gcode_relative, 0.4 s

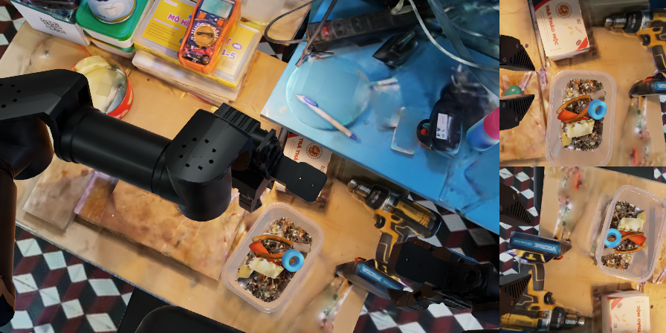R 288 -245 186, 0 24 -97, 100 0 0, 62. L 338 39 206, -1 -10 -100, -98 20 -1, 31. Camera 159 -6 1108, 23 9 -97, 34 -94 0

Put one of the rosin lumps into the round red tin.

T1 G91 G1 X0.0 Y0.0 Z0.0 A0.0 B0.0 C0.0 S62.2
T2 G91 G1 X-60.6 Y16.3 Z-42.2 A-1.7 B0.5 C1.8 S47.1
